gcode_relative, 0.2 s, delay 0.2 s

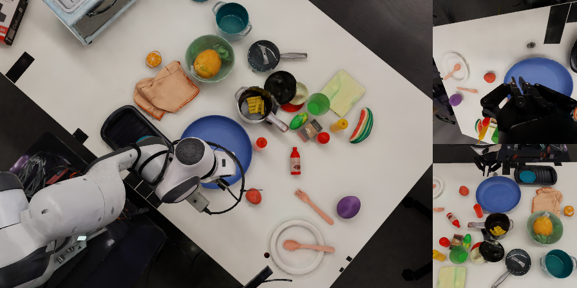R 449 -269 118, -1 -24 -97, 2 97 -24, 17. Camera 415 -299 1410, 9 8 -99, 66 -75 0

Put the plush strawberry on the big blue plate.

G91 G1 X6.4 Y-25.1 Z4.2 A1.8 B0.1 C0.2 S15.9
